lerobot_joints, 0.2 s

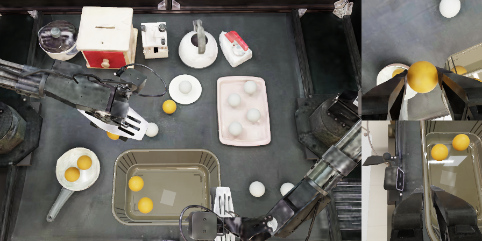R joints 46 13 16 -55 44 80, -261 -43 125, 6 71 -70, 100 -1 8, 7. L joints -10 5 11 7 82 -77, -43 127 155, 12 9 -99, -43 -89 -14, 33. Camera -294 -12 867, 35 -2 -93, -3 -100 1
{"right_j1.pos": 45.7, "right_j2.pos": 13.3, "right_j3.pos": 16.1, "right_j4.pos": -55.5, "right_j5.pos": 43.7, "right_j6.pos": 80.1, "right_grip.pos": 9, "left_j1.pos": -10.3, "left_j2.pos": 4.7, "left_j3.pos": 11.5, "left_j4.pos": 6.7, "left_j5.pos": 81.9, "left_j6.pos": -76.9, "left_grip.pos": 45}

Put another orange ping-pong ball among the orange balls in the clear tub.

{"right_j1.pos": 45.7, "right_j2.pos": 13.4, "right_j3.pos": 16.3, "right_j4.pos": -55.4, "right_j5.pos": 43.7, "right_j6.pos": 80.2, "right_grip.pos": 0, "left_j1.pos": -17.5, "left_j2.pos": 17.2, "left_j3.pos": -8.7, "left_j4.pos": 7.5, "left_j5.pos": 93.8, "left_j6.pos": -89.7, "left_grip.pos": 16}
